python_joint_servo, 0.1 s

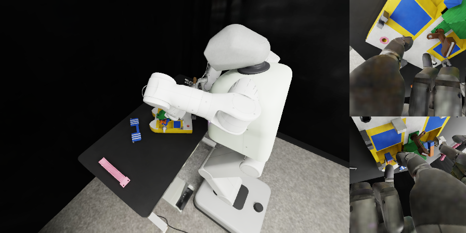R joints 112 -40 -64 110 -59 -51 -22, 404 -132 122, 14 47 -87, -97 26 -1, 15, tips -42 -84 194, -41 -105 194, -24 -79 96, -4 -83 91, 16 -88 80. L joints 114 -19 -59 105 -112 -17 -18, 355 8 116, 22 -3 -98, 46 -88 13, 30, tips -44 75 197, -44 114 197, -25 76 100, -5 79 94, 14 83 85. Camera -22 656 935, 36 -57 -74, -84 -54 0
right.servo_j([1.959, -0.705, -1.122, 1.915, -1.030, -0.882, -0.381])
right.gripper.move(0.015)
right.move_thumb(-0.042, -0.084, 0.194)
right.move_index(-0.041, -0.105, 0.194)
right.move_middle(-0.024, -0.079, 0.096)
right.move_ring(-0.004, -0.083, 0.091)
right.move_little(0.016, -0.088, 0.080)
left.servo_j([1.998, -0.323, -1.023, 1.834, -1.949, -0.303, -0.310])
left.gripper.move(0.030)
left.move_thumb(-0.044, 0.075, 0.197)
left.move_index(-0.044, 0.114, 0.197)
left.move_middle(-0.025, 0.076, 0.100)
left.move_ring(-0.005, 0.079, 0.094)
left.move_little(0.014, 0.083, 0.085)

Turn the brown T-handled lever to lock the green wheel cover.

right.servo_j([1.949, -0.756, -1.108, 1.908, -1.067, -0.851, -0.368])
right.gripper.move(0.016)
left.servo_j([1.994, -0.327, -1.013, 1.827, -1.918, -0.297, -0.302])
